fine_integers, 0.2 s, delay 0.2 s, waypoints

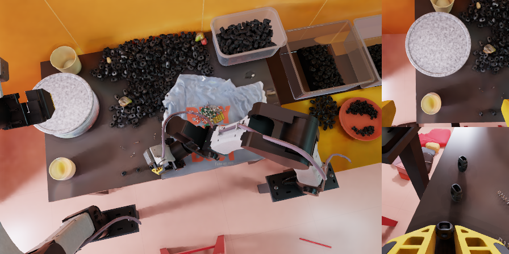R 141 128 15, -23 84 -50, 97 26 -2, 15. L 276 350 319, 48 -1 -88, -1 -100 0, 94. Camera 19 37 834, 26 -6 -96, -20 -98 0
14135,12813,1525,-13385,-17275,-7557,1515,27604,34952,31918,30396,-128,7750,9400

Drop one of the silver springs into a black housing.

14333,12755,1355,-13438,-17283,-7610,4616,27617,34952,31942,30392,-128,7768,9400
